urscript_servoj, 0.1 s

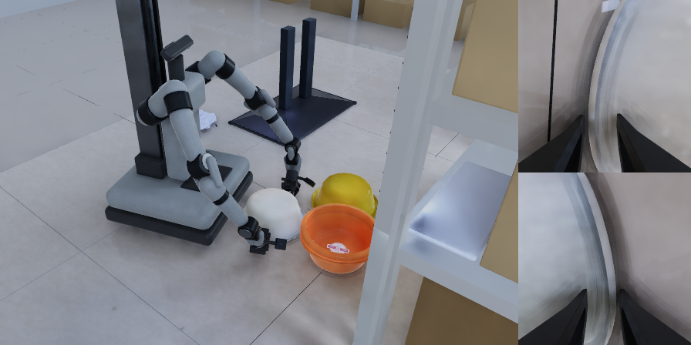R joints -38 22 -79 -39 90 30 -41, 375 -105 22, 4 76 -65, 8 -66 -75, 26. L joints -35 28 -69 -35 77 29 -51, 386 182 24, 9 -76 -64, -12 -65 75, 27. Camera 830 -1457 1333, -28 78 -56, 94 34 0
servoj([-0.6647, 0.3835, -1.3850, -0.6756, 1.5677, 0.5256, -0.7072]) # right
rq_move(180) # right
servoj([-0.6183, 0.4929, -1.2075, -0.6172, 1.3383, 0.4979, -0.8946]) # left
rq_move(178) # left

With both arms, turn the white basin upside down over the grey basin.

servoj([-0.6820, 0.4408, -1.3939, -0.7270, 1.5806, 0.5123, -0.7152]) # right
rq_move(179) # right
servoj([-0.6305, 0.5276, -1.2151, -0.6273, 1.3321, 0.5106, -0.9228]) # left
rq_move(177) # left
